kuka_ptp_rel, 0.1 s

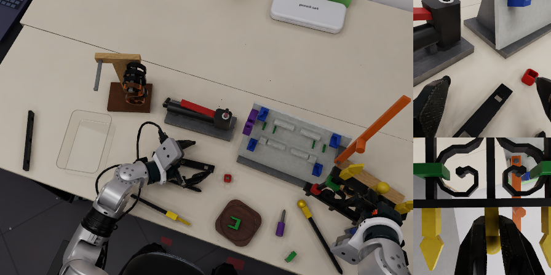R joints -84 -111 54 -15 -31 -42 43, 309 -263 251, 78 -3 -63, 19 96 20, 13. L joints -17 23 -3 -11 -19 38 -37, 334 74 49, 64 -69 -34, -69 -71 14, 82. Camera 75 -34 922, 34 12 -93, 32 -95 0

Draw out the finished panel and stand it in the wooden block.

R: PTP_REL {A1 1.61, A2 3.51, A3 1.75, A4 2.52, A5 -6.26, A6 3.35, A7 -0.12}
R: GRIP(0.0)
